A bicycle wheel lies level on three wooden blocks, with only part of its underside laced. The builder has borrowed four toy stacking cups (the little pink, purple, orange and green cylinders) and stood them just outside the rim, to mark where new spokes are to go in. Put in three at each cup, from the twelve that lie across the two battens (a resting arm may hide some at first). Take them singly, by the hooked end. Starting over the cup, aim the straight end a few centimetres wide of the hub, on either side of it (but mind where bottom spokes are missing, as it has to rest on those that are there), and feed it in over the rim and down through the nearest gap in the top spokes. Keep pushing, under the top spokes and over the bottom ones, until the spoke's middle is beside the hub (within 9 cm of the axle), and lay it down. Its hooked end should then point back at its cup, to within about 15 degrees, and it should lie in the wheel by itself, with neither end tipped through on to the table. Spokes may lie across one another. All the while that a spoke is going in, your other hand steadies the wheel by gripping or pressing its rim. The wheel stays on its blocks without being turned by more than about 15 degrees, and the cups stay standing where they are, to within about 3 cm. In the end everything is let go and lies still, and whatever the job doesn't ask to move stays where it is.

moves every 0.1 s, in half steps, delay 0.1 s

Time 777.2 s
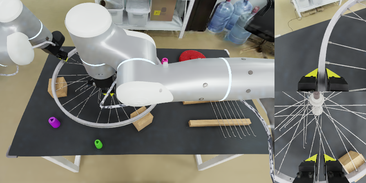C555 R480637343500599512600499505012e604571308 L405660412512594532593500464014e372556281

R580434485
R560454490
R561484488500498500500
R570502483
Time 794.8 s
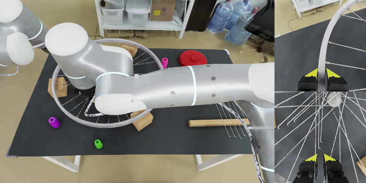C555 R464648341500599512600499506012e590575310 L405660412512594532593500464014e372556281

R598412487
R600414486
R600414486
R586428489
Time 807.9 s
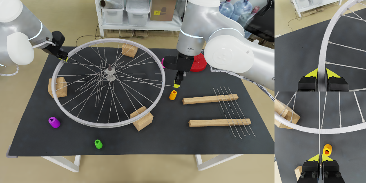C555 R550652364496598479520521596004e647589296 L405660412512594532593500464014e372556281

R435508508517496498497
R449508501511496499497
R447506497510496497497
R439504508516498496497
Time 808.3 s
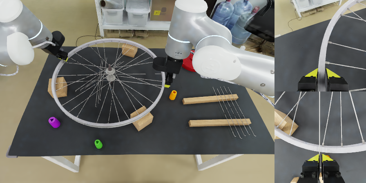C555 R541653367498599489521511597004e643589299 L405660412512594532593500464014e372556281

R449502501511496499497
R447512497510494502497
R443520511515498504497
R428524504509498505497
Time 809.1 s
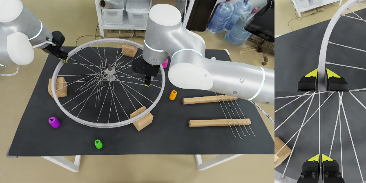C555 R515657370494600501518500598004e630593306 L405660412512594532593500464014e372556281

R438510511
R454510507
R474506506
R482512504500500504497
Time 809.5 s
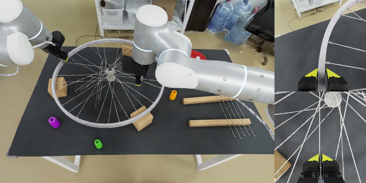C555 R506659371492600501518500598004e624595309 L405660412512594532593500464014e372556281

R485516505502500508497
R490522503501500506497
R496522500500500504497
R496518500
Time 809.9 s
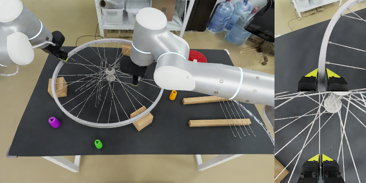C555 R503661373487599503517499598004e623597310 L405660412512594532593500464014e372556281

R496516500499500503497
R496512500
R498510501
R494506501
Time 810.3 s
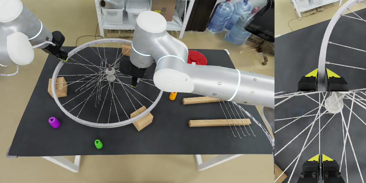C555 R502663372486599503517500598004e623599310 L405660412512594532593500464014e372556281

R493504504
R495502503
hold
hold
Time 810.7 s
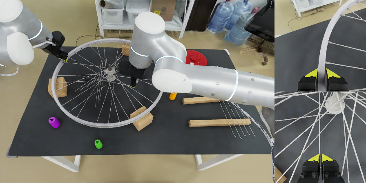C555 R501664372486599503517500598004e622599310 L405660412512594532593500464014e372556281

hold
R501498502500502500514
R501500502500502500508
hold
hold
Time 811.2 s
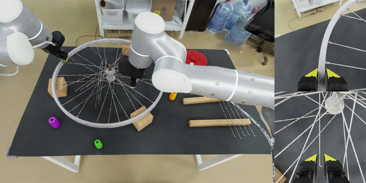C555 R501664373486599503518500598012e622599310 L405660412512594532593500464014e372556281

hold
hold
hold
R500486500
R502472499
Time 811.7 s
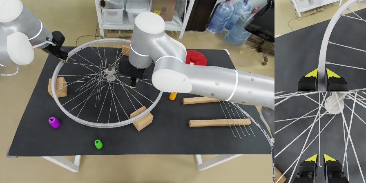C555 R501664372486599502518500598012e622598310 L405660412512594532593500464014e372556281

R507444501
R514424502
R541410489
R565406474504502503500
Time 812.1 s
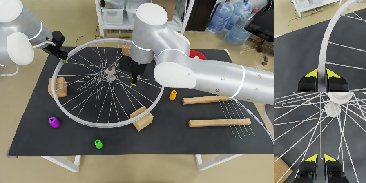C555 R504653371487599501518501598012e626594308 L405660412512594532593500464014e372556281

R584410467503510501500
R593416463502518499500
R594420460503524501500
R596422459503528501500
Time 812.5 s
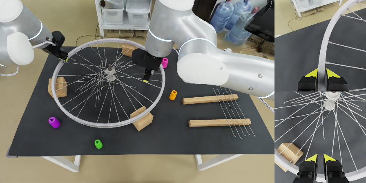C555 R519637363486599503530501595012e639586300 L405660412512594532593500464014e372556281

R586454466502524499500
R572484473502520499500
R565512470499520498500
R568520466499522498500
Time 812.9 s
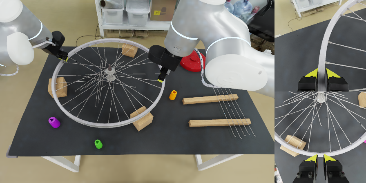C555 R533632357487599506545501589012e651581290 L405660412512594532593500464014e372556281

R568522466499524498505
R571522467499526498505
R571522467499526498500
R571520467499528498500
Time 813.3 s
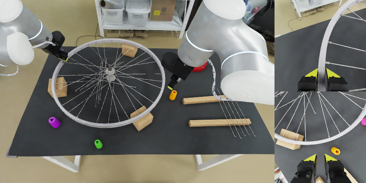C555 R545637351489599507561501579016e661579280 L405660412512594532593500464014e372556281

R571520467499528498500
R571522467501528497500
R571522467501528497500
R570524465498526496500
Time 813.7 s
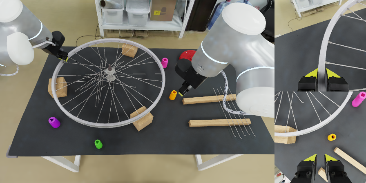C555 R557640345490599509576501565016e669577268 L405660412512594532593500464014e372556281

R570524465498528496505
R570522465499528498505
R572522464499526498500
R573522466498526496500
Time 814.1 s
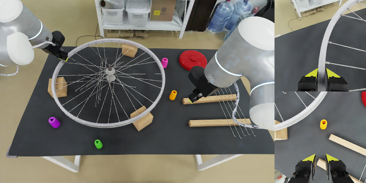C555 R569644339493599510587502549020e675572255 L405660412512594532593500464014e372556281

R572524464498526496500
R570522465499526498500
R572524464498524496500
R572524464498522496500
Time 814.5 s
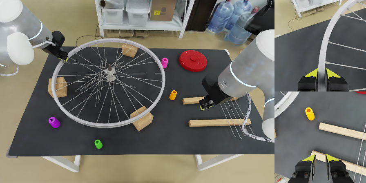C555 R582649334495599511595502532020e677566241 L405660412512594532593500464014e372556281

R572524464498522496500
R573524464498522496500
R573524462498518496505
R573526462498516496505
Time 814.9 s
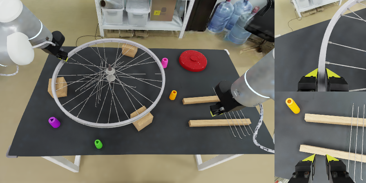C555 R593652328496599511598502520022e675557227 L405660412512594532593500464014e372556281

R573526459497514495500e467442429
R573528459497514495500
R568528462496510497500
R565528464496506496500
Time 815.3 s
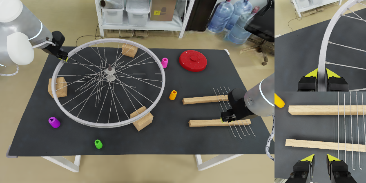C555 R605657322497599512599502513025e669547215 L405660412512594532593500464014e372556281

R551522472498506496500
R541520475
R537520475
R531518478
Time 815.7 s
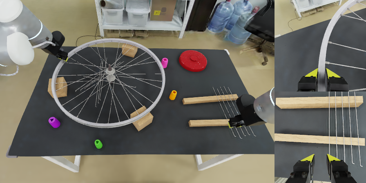C555 R613660319498599512599501511025e662538210 L405660412512594532593500464014e372556281

R525516483
R520514486
R514512488
R511508490
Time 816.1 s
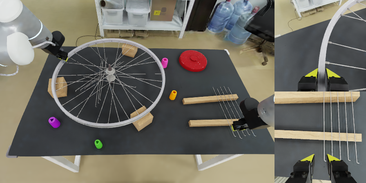C555 R616662317498599511599500510025e659535209 L405660412512594532593500464014e372556281

R511508490
R512508492
R513508489
R509506491
